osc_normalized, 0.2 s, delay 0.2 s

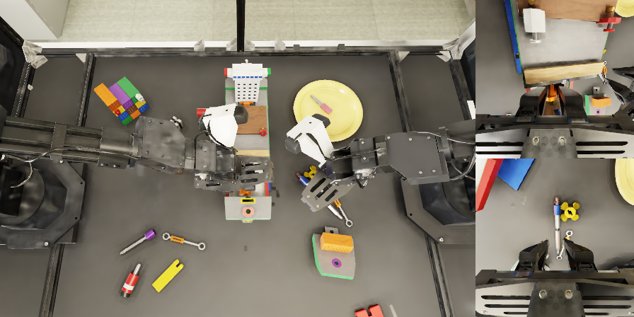R 14 -176 67, 0 1 -100, 66 -75 -1, 27. L 23 -8 83, 5 -33 -94, 1 -94 33, 13. Camera -119 9 684, 32 0 -95, -1 -100 -1

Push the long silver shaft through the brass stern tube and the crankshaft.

[0.012, 0.012, -0.039, 0.000, 0.000, 0.000, 0.19, 0.000, 0.000, 0.000, 0.000, 0.000, 0.000, 1.00]
